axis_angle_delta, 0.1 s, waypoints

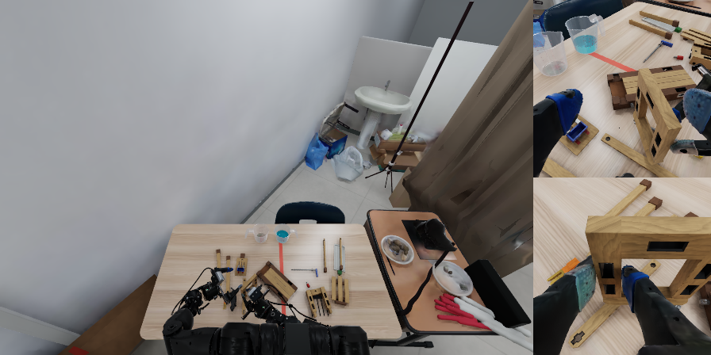R 243 181 104, 61 70 -37, 75 -66 -3, 20. L 280 217 186, 56 -80 -21, -82 -57 1, 81. Camera -109 75 1221, 70 2 -71, 3 -100 1

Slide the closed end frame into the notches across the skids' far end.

right position: 2.5 -0.4 -2.5; rotation: -0.15 -0.97 -0.20 2.1; gripper: 0.0
left position: 0.1 0.0 0.1; rotation: 0.07 -0.66 0.75 0.7; gripper: 8.0
